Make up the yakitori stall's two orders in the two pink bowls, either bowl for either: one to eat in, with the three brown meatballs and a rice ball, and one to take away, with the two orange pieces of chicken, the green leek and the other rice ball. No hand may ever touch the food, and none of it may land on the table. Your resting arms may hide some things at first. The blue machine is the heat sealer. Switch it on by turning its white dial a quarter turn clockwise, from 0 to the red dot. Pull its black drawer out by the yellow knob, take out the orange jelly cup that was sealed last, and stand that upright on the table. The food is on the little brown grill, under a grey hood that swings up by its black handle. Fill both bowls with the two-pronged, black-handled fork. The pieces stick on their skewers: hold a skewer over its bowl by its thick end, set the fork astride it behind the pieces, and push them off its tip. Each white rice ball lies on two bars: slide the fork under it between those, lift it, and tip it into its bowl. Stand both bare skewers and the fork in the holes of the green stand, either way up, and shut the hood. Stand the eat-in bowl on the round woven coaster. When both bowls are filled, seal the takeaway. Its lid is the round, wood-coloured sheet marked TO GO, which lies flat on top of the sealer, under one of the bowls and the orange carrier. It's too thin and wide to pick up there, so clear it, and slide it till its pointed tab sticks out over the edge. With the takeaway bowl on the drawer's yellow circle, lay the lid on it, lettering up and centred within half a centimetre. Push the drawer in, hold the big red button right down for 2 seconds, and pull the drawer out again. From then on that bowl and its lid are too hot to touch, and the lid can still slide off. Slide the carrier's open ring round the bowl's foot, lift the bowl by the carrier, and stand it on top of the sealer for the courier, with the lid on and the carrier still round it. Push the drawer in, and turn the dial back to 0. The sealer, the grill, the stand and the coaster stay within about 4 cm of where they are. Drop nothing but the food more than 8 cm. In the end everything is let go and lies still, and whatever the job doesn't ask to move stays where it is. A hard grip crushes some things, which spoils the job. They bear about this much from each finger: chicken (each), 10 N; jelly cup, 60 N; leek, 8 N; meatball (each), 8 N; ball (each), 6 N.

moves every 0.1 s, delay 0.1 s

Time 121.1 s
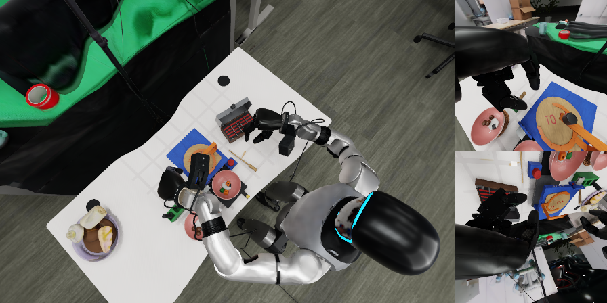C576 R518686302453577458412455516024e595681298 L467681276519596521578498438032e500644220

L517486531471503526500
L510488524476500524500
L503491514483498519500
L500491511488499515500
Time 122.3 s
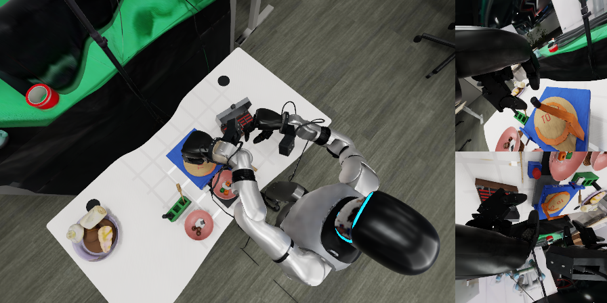C576 R518686302453577458412455516025e595681298 L475678289488598483574497432033e512640243

L498498500
L499498500
hold
hold
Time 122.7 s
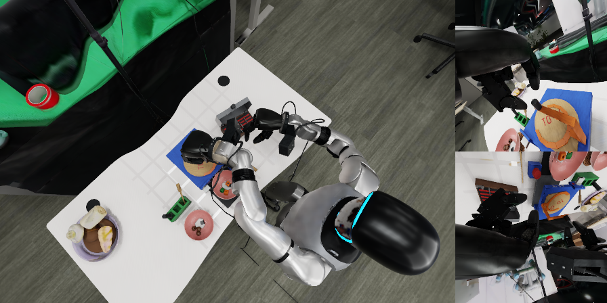C576 R518686302453577458412455516025e595681298 L475677289487598483574498432033e512640243

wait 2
L499510498
L497520496
L498525495
L499524496
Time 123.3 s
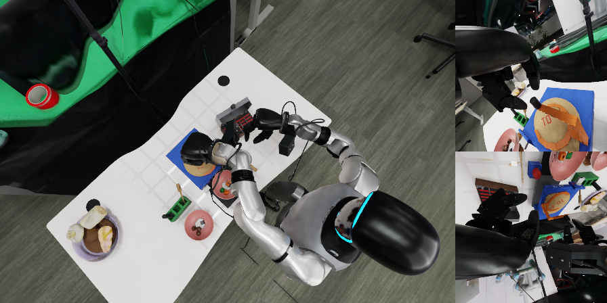C576 R518686302453577458412455516025e595681298 L474682288486598483574498433033e512642243

L500514498500500499466
L500507499500500499466
L501503501500500499478
L502503501500500499489
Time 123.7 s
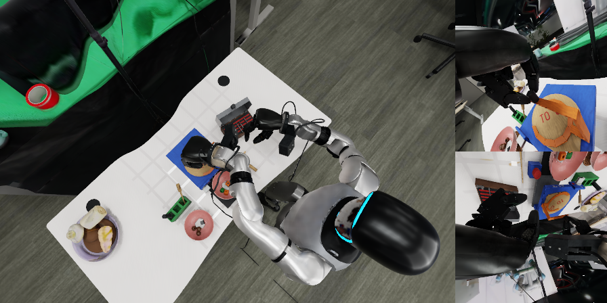C576 R518686302453577458412455516025e595681298 L473685287486598483574498433014e511645243

L501503500500500499489
L502503500500500499489
L502494500
L502486500
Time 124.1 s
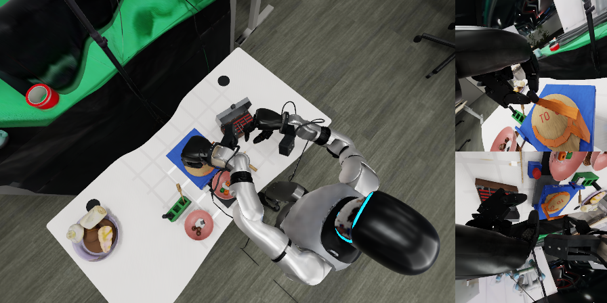C576 R518686302453577458412455516025e595681298 L473685287486598483574498433014e511644243

L502482501
L501481500
L500489499
L501495500
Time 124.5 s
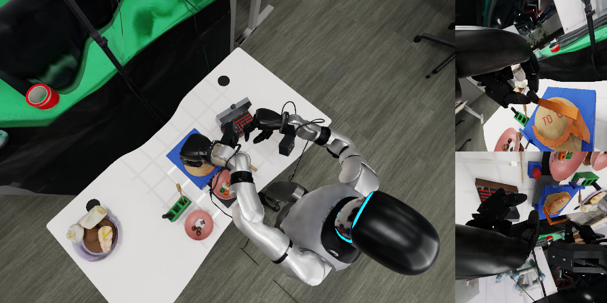C576 R518686302453577458412455516025e595681298 L474679287487598483574498433014e511641242

hold
hold
hold
hold
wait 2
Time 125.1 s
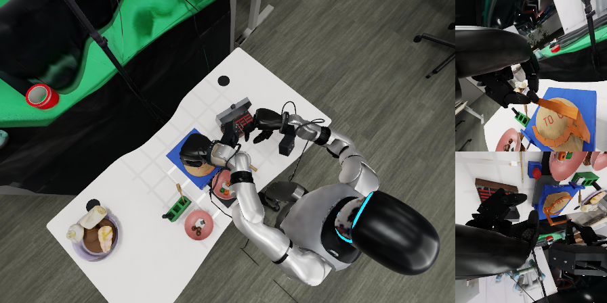C576 R518686302453577458412455516025e595681298 L474679287487598483574498433014e511640242

hold
hold
L494494490499503500490
L488488480499504500490
L483484464499509499490
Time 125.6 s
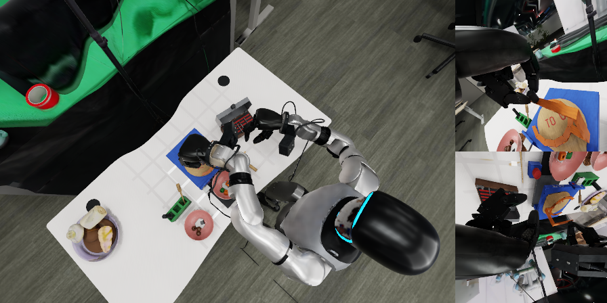C576 R518686302453577458412455516025e595681298 L471676283487598482574498433014e508638236

L483483454500513499490
L484487444501515500490
L491494446500517501490
L494503445500517501490
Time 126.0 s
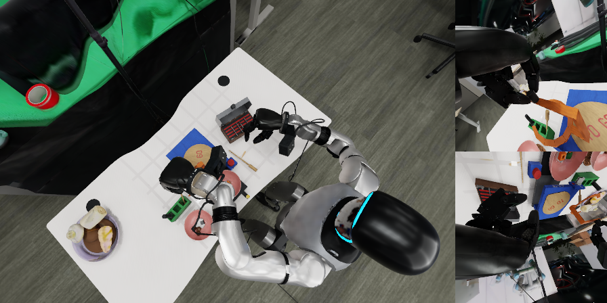C576 R518686302453577458412455516025e595681298 L462670262485598485566499425014e502632214

L494509444499516500490
L494517444499515499490
L493520445499515499490
L492524443500513500490
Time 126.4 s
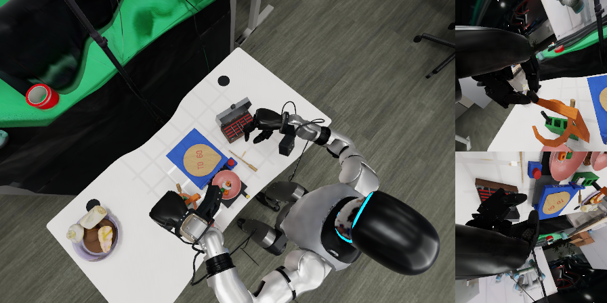C576 R518686302453577458412455516025e595681298 L458674241483597486558498418014e504631194

L493525445501513500490
R488503496505500499474 L494527445501511500490
R475507492509501498474 L495529445501510499490
R455515484517502495484 L497528451501507499490
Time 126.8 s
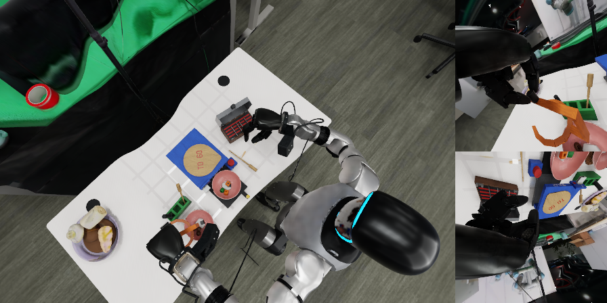C576 R516685302453579461412454514011e592681298 L455683219481597487547497412014e509634183

R442523478522502493500 L498526455502505500490
R434527476527503491500 L498521464502503500490
R433531476529504490500 L498518470
R442532478527505490500 L499516475
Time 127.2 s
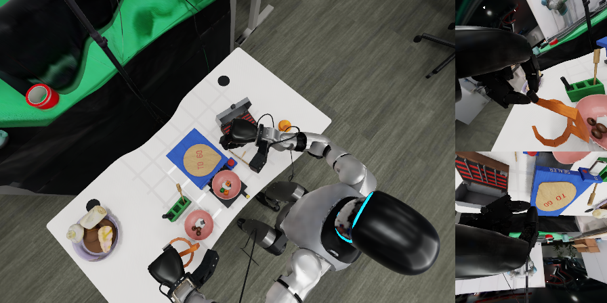C576 R492691294458590489409458503000e571679295 L455693203481597488540497409014e509638181

R450530481525505491500 L500516474502500501490
R465526488519504493500 L500517478
R475521490515502494500 L500517481
R488513494509501497500 L500517489
